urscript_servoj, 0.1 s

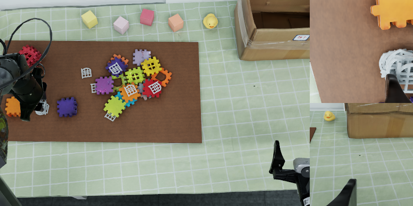R joints -3 -1 2 0 25 -3, 171 -313 179, 92 -8 -39, -6 -100 5, 100. L joints 8 113 -64 -1 46 -75, 339 337 49, -1 0 -100, 99 -14 -1, 27. Camera -3 24 971, 34 -1 -94, -2 -100 0
servoj([-0.0576, -0.0153, 0.0432, -0.0030, 0.4296, -0.0494]) # right
rq_move(0) # right
servoj([0.1350, 1.9759, -1.1218, -0.0189, 0.8038, -1.3049]) # left
rq_move(187) # left

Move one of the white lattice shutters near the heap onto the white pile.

servoj([0.1413, 1.9912, -1.1133, -0.0194, 0.7866, -1.2825]) # left
rq_move(209) # left
